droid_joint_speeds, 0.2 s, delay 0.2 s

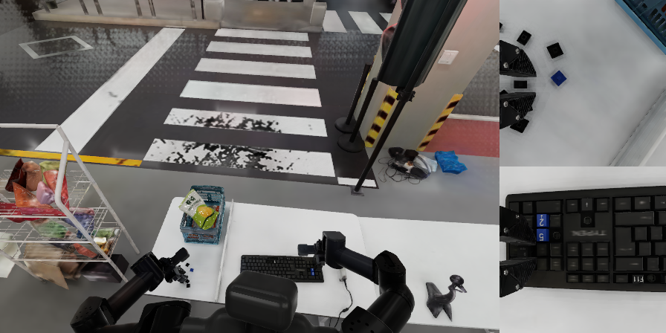R joints -70 -48 104 -85 -10 34 45, 451 -309 40, 4 0 -100, 100 4 4, 15. L joints -1 64 -27 -100 23 40 -31, 353 378 27, 23 -26 -94, -76 -65 0, 19. Camera -101 31 1332, 69 3 -72, 6 -100 2

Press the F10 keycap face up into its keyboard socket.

[0.02, 0.01, 0.00, 0.03, 0.00, -0.02, -0.02, 1.00, -0.01, -0.03, -0.02, 0.04, -0.02, -0.03, 0.00, 0.82]
